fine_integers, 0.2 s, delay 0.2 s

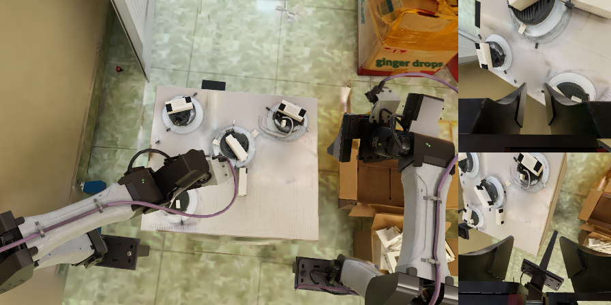R 293 -276 190, 39 42 -82, 24 -90 -35, 84. L 226 98 101, 50 -28 -82, -84 -37 -39, 31. Camera 31 -28 1037, 25 3 -97, 11 -99 0
29256,-27575,18957,-26475,-2221,-6262,8432,22612,9843,10118,-23726,17117,-9171,3150

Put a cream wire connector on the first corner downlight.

29255,-27574,18958,-26479,-2221,-6248,8396,25001,6867,10419,-19244,20822,-11574,2044
